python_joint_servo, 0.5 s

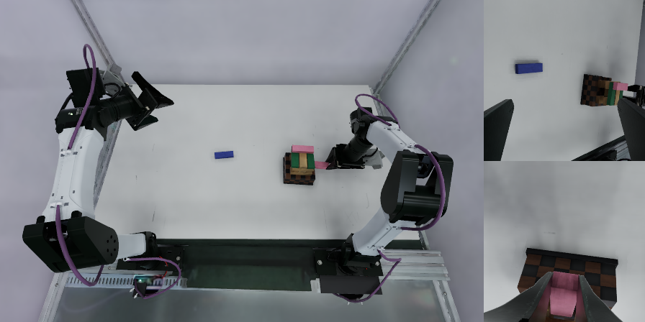R joints -5 101 70 -57 -3 88, 320 -288 62, 2 6 -100, -100 5 -2, 24. L joints 10 76 79 -39 34 -34, 366 264 299, 75 -42 -51, 11 -68 72, 92. Camera -103 13 852, 48 2 -88, 2 -100 -1
right.servo_j([-0.082, 1.759, 1.224, -1.003, -0.059, 1.543])
right.gripper.move(0.024)
left.servo_j([0.177, 1.334, 1.380, -0.683, 0.588, -0.595])
left.gripper.move(0.092)

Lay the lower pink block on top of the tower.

right.servo_j([-0.188, 1.699, 1.289, -1.097, -0.052, 1.423])
right.gripper.move(0.013)
